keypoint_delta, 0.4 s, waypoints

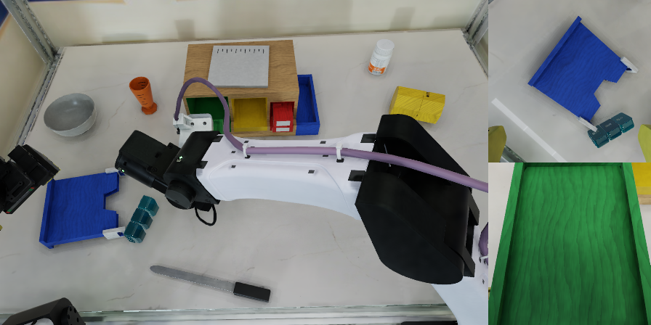R -105 544 347, -3 74 67, 100 1 3, 79. L -355 439 227, -15 91 39, 65 -20 73, 92. Camera 619, -4 84 54, 100 5 0

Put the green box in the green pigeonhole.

R501497507547493512465491506 L499500500505498503499502497
